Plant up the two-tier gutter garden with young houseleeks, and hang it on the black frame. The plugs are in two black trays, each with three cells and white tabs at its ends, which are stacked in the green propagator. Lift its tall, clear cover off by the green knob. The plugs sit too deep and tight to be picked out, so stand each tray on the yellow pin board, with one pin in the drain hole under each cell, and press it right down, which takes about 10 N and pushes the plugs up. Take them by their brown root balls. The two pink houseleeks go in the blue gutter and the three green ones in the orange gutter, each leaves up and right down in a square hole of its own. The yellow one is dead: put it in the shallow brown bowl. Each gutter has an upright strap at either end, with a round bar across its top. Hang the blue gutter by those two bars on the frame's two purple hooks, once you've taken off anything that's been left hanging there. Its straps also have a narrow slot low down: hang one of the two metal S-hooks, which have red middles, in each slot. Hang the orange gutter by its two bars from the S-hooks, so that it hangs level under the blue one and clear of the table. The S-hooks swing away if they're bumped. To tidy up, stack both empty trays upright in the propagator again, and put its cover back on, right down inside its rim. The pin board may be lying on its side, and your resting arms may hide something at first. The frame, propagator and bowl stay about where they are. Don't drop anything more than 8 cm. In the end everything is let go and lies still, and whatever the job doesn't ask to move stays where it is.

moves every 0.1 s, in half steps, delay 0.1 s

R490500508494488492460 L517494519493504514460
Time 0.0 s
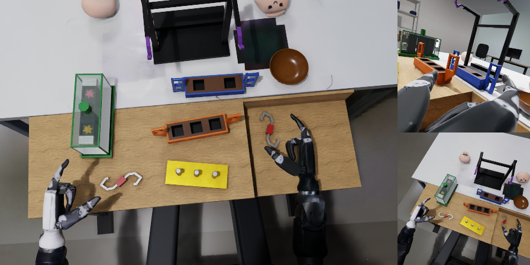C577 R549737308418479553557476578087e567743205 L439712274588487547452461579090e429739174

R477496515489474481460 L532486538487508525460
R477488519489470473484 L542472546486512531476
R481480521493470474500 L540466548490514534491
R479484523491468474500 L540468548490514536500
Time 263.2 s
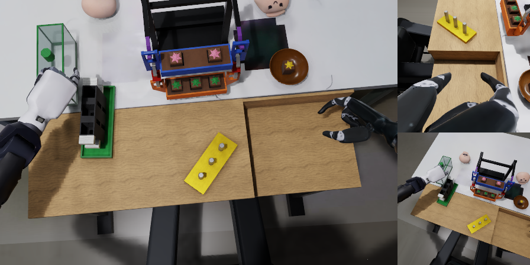C577 R570714309426566490488502599042e631651244 L418719335466574559575483564060e390685235

L490476548488470493500e528478549
L488472549488470495500
L490470550490468492500
L492472550490468492500
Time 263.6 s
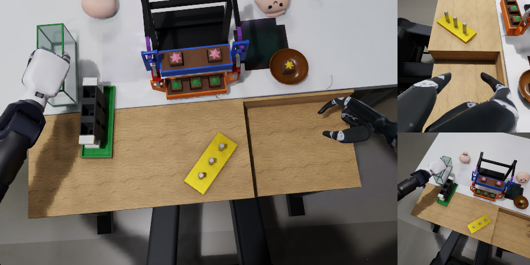C577 R570714309426566490488502599042e631651244 L413716344457581539554488583060e396682245

L494476546488470491500
L498480542490474494500
L504482532496484496500
L509496520498494496500
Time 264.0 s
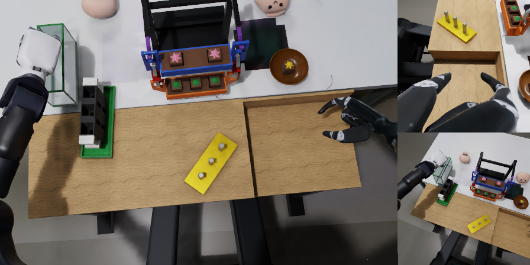C577 R570714309426566490488502599042e631651244 L409714350454585524537493593060e402680253

L504510510
L496516506
L498518504498498500500
L498518504
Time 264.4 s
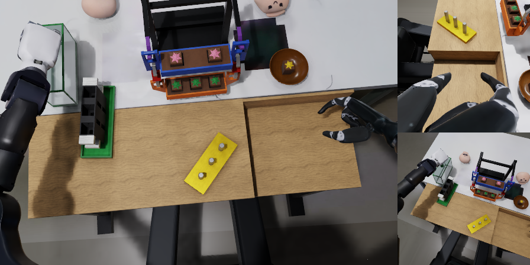C577 R570714309426566490488502599042e631651244 L409714353455586523533493594060e406679256

L498518504
L496518504
L498514500
L500508500
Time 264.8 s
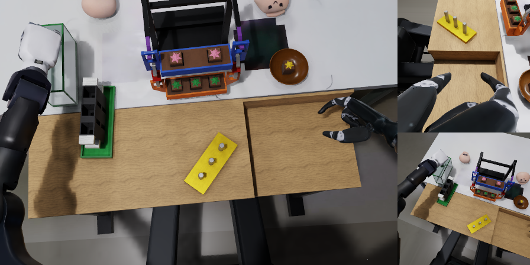C577 R570714309426566490488502599042e631651244 L408716354455587522532493594060e407680257

hold
hold
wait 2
L498514502500498500500
L496524502
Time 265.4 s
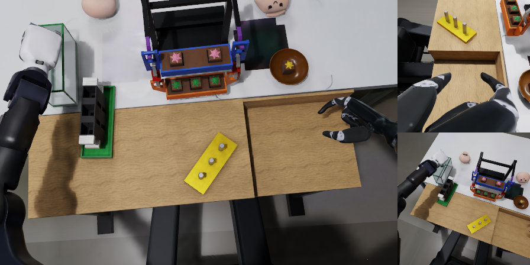C577 R570714309426566490488502599042e631651244 L408717354455587522532493594060e407681257

L496524500
L496522500
L496518502
L496518500
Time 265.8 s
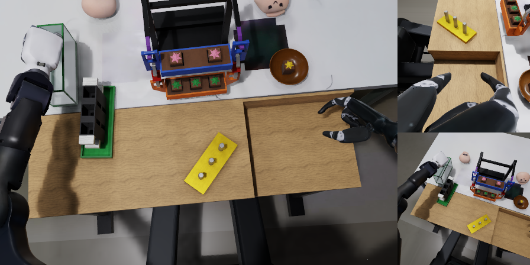C577 R570714309426566490488502599042e631651244 L408721355455587522532493595060e408683258

L498518500
L496518502
L496520502
L498514500
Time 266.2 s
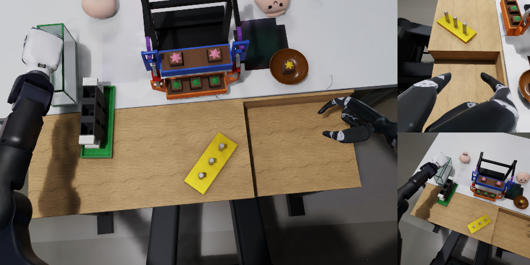C577 R570714309426566490488502599042e631651244 L407723355455587522531493595060e409684258

L502508498
hold
hold
hold
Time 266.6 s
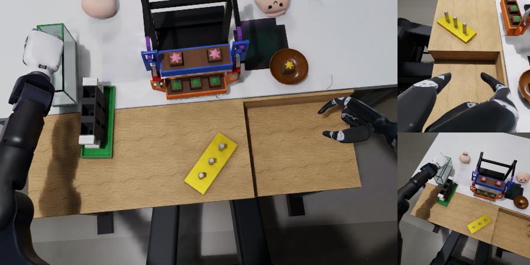C577 R570714309426566490488502599042e631651244 L406725355455587521531493595060e409684258

hold
L500500500500500500460
L500500500500500500460
L500500500500500500460
L500500500500500500479
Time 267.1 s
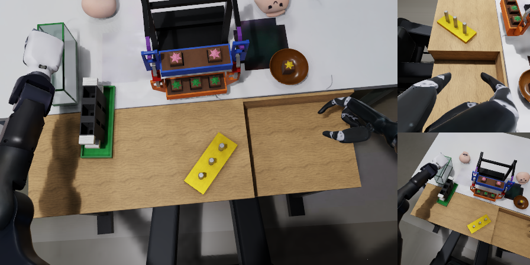C577 R570714309426566490488502599042e631651244 L407725355455587521531493595024e409684258

L500500500500500500481
L500500500500500500481
L500500500500500500481
L498468500
L496438500
L496418496
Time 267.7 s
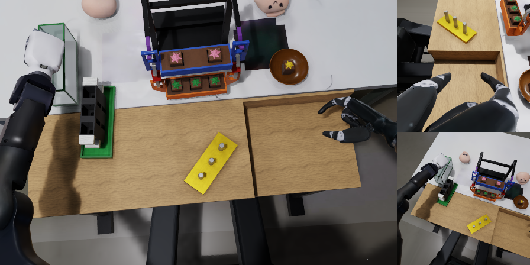C577 R570714309426566490488502599042e631651244 L408724354455587520532495595024e409683258

L490402498
L495392476506498500490
L502388452
L509384438508502500490
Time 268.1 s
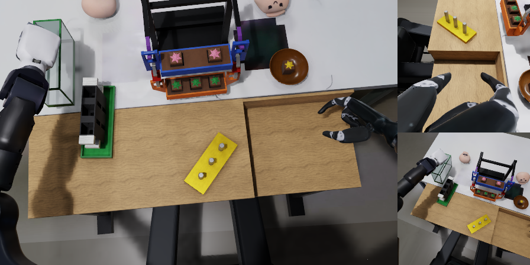C577 R570714309426566490488502599042e631651244 L410711350455588518533497595024e404677255

L507382430508502500490
L511404436506500502490
L517424445506500502490
L526438449506502500490
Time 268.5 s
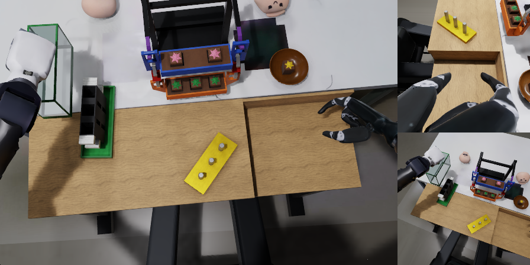C577 R570714309426566490488502599042e631651244 L415695337455587519534497594024e396670248

L517456469506502500490
L523468469506502500490
L538478460504502500490
L552480454504506500490
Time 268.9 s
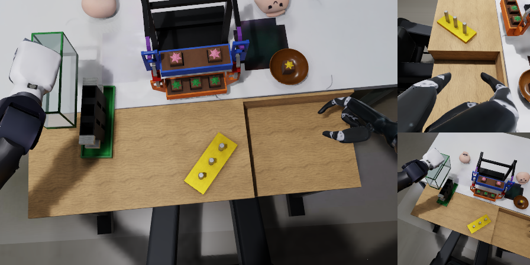C577 R570714309426566490488502599042e631651244 L419690331456587520535496594024e394668246

L535482472504504500490
L527488479504504500490
L525494479
L531496479
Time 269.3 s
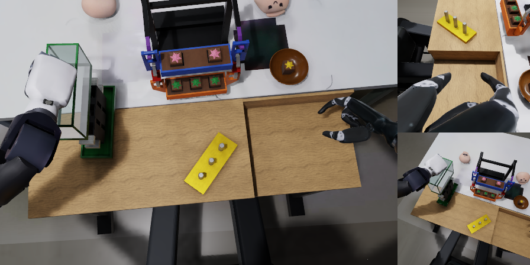C577 R570714309426566490488502599042e631651244 L428689324456587522538496592024e393668245

L525498485504502500490
L514504495
L504510500
L500512502
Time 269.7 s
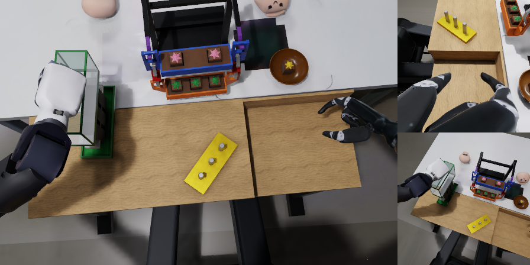C577 R570714309426566490488502599042e631651244 L432691320456587523539496592024e394669246

L504508502e504524500
L504506502e504526500
L504512502
L502516500
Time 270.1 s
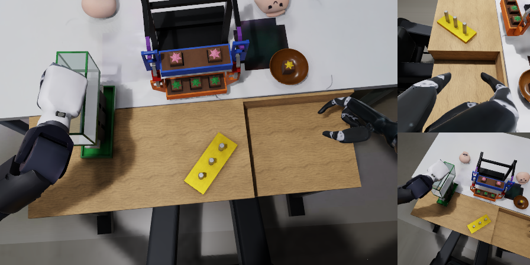C577 R570714309426566490488502599042e631651244 L432693320456587524539494592024e394673246

L500504502
L500496502
L502490504
L502490504
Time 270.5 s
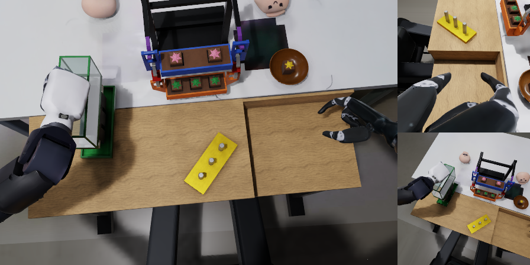C577 R570714309426566490488502599042e631651244 L432696320456587522539496592024e394674245

L500488504
L500490504
L500490504
L500492502
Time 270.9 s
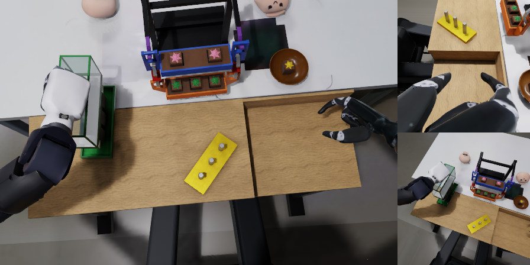C577 R570714309426566490488502599042e631651244 L433696320456587523539495592024e394674245

L500494502
hold
hold
hold
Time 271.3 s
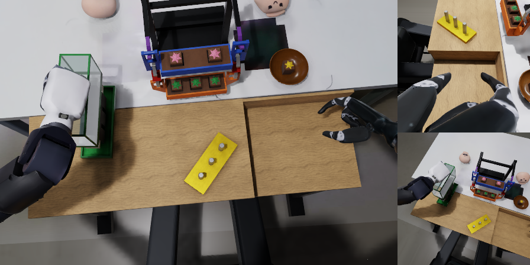C577 R570714309426566490488502599042e631651244 L433695320457587524539494592024e394675245

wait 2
L498508500500500498490
L496518500500500496490
L494542498
L494560496
L496572494e507564488
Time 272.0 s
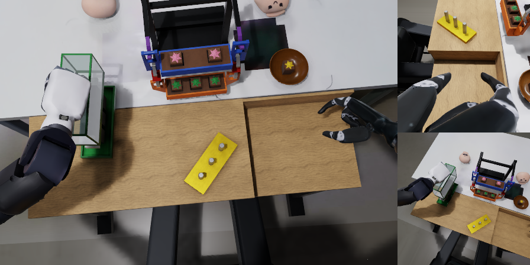C577 R570714309426566490488502599042e631651244 L433698321458587526540492591024e394677244

L498576494e511574488
L504562492492500498490
L506564490492500498490
L504548494
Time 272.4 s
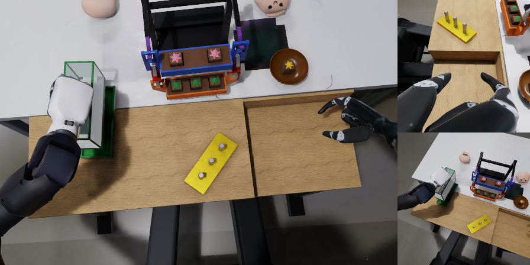C577 R570714309426566490488502599042e631651244 L432707321458587525539492592024e395686243

L502548494e513550489
L500536494e514546491
L502538494494500498490
L504538492494500500490
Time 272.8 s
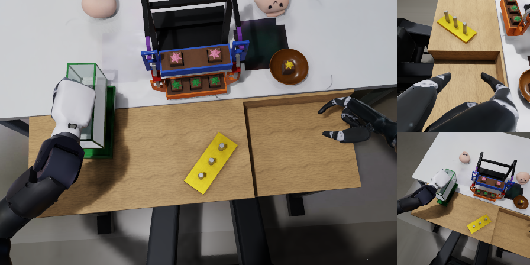C577 R570714309426566490488502599042e631651244 L432712321458587527539491592024e396693241

L502530494
L504526496e512534493
L502524496e514536493
L504530494
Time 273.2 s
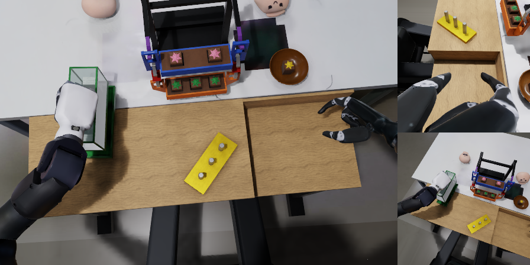C577 R570714309426566490488502599042e631651244 L432715321457586526539491592024e397696240

L506534492494500500490
L502520496
L502512496
L502506496
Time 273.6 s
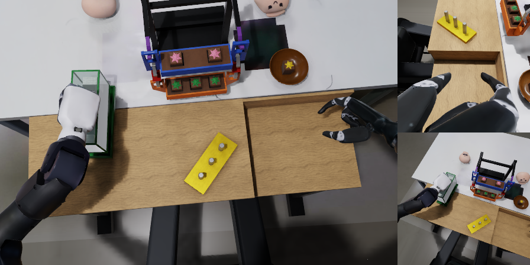C577 R570714309426566490488502599042e631651244 L432719320458587525539492592024e399700239

L502506498
L502504498
L502504498
L502506498
L504504498
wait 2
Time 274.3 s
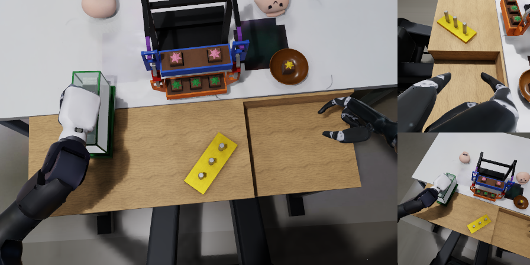C577 R570714309426566490488502599042e631651244 L432720320458587525539493592024e399700239

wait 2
L500504500
L500508500
L502510500500502502490
L502508502
L500508502e510522496
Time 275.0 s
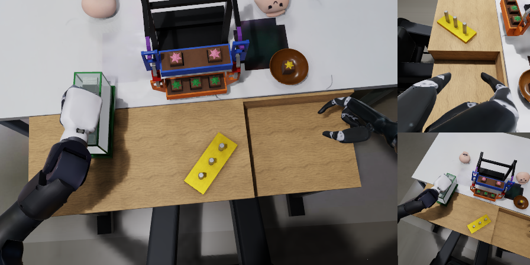C577 R570714309426566490488502599042e631651244 L433721320457587525540493592024e399701239

L498506502e512524495
L500516498
L500524496
L498522498
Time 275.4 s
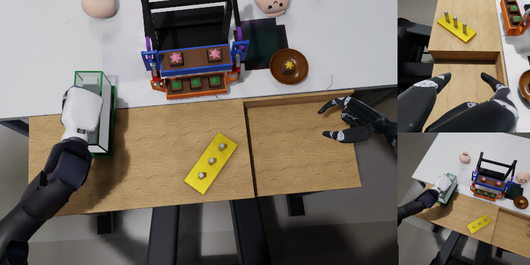C577 R570714309426566490488502599042e631651244 L433721321457586526540492591024e401704238

L500518498
L500516496
L498514496e506512496
L498514496e506512496
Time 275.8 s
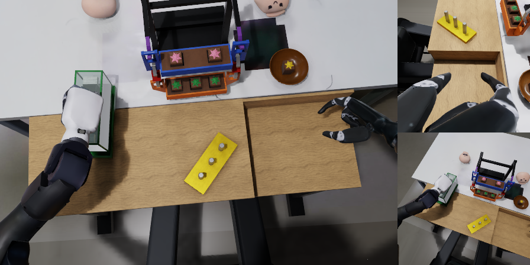C577 R570714309426566490488502599042e631651244 L433722321457586527540491591024e401705238

L500516494
L498512496
L498510496
L498508496
L498508496
L498508498
L498508498
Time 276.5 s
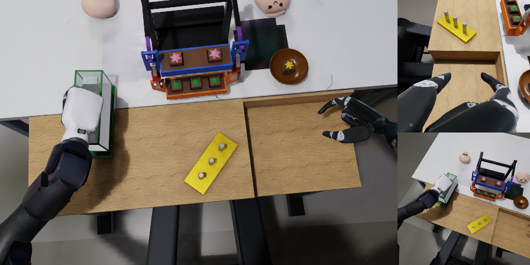C577 R570714309426566490488502599042e631651244 L433722321458586527540491591024e402706238

L498506498
L498506498
L498504498
L498504498
L498504498
L498504498
L498504498
L498504498
L498504498
L500504498
L500504498
L498492500
L498480500
L498470502
L500464504
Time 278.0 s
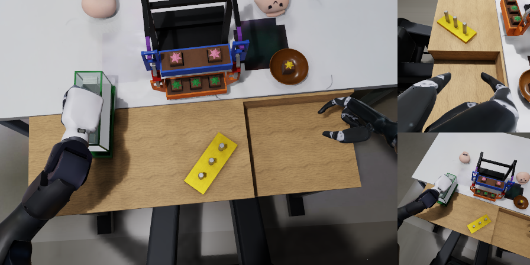C577 R570714309426566490488502599042e631651244 L433722320458587525539493592024e402705238

L500470506
L500476508508502500490
L500478508508502498490
L500476508508502498490
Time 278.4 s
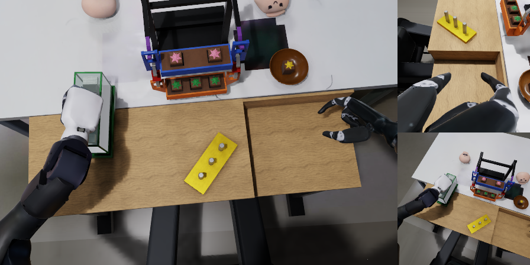C577 R570714309426566490488502599042e631651244 L433722320457588523539495592024e402704239

L500476508508502500490
L502478508508500500490
L502476508508500498490
L500480506506500498490
L502486504
L502488504
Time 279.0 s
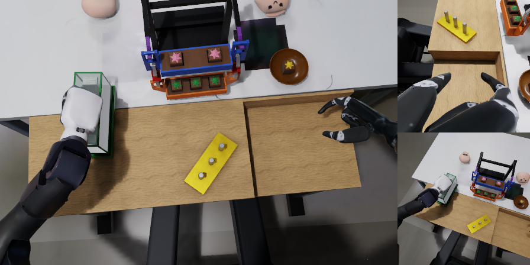C577 R570714309426566490488502599042e631651244 L433722320458588523540495592024e401704239

L502488504
L500490504
L498494504
L498496502
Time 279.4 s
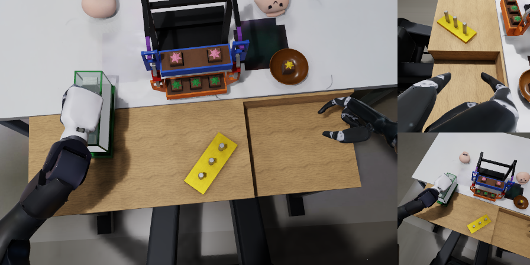C577 R570714309426566490488502599042e631651244 L433721320458587524540494591024e401704239

hold
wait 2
L500500500498500502490
L498502500494498502490
L498504498494498502490
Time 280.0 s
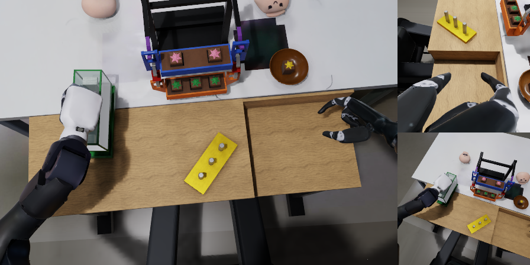C577 R570714309426566490488502599042e631651244 L433720321458587524540494592024e401704239

L502508498
L504508498
L504506498
L502506498
L504506498
L504506498
L502506498
L500504498
hold
L502504498498500500490
L504506498
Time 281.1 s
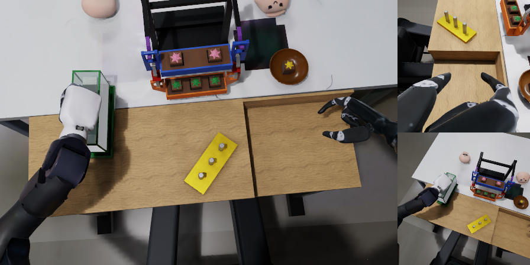C577 R570714309426566490488502599042e631651244 L432720320457587522539496592024e401703240

L504506500
L502506500
L502508500
L502508500
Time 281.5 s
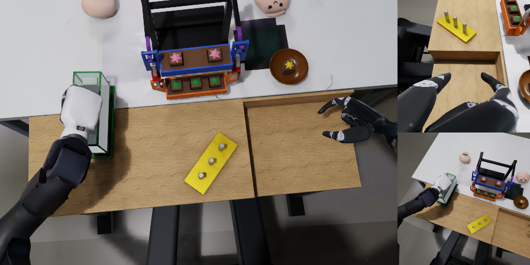C577 R570714309426566490488502599042e631651244 L432721320457587522539497592024e402703240

L502512500
L502518500
L502522500
L504520498
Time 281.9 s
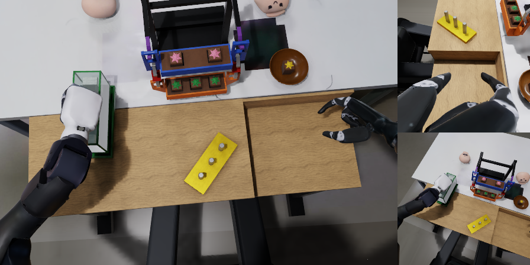C577 R570714309426566490488502599042e631651244 L432721321456587523539495592024e402704240

L504518496
L502516494
L502514496
L500514496
